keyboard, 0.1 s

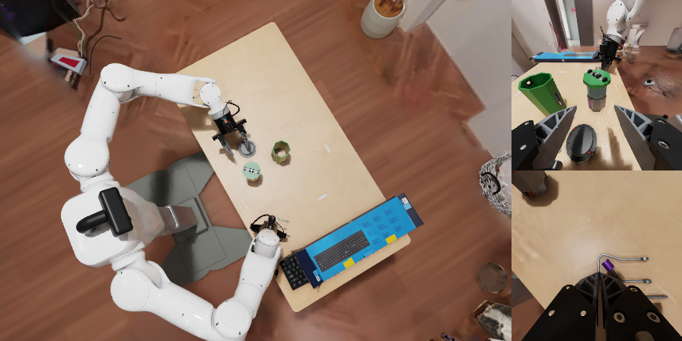R 58 1394 -40, 9 94 33, 96 0 -27, 3. L -63 1271 267, 44 50 -74, -86 1 -51, 60. Camera 1407, 0 99 14, 100 0 0

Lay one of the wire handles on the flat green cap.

R> a1 r13 x3 L> x1
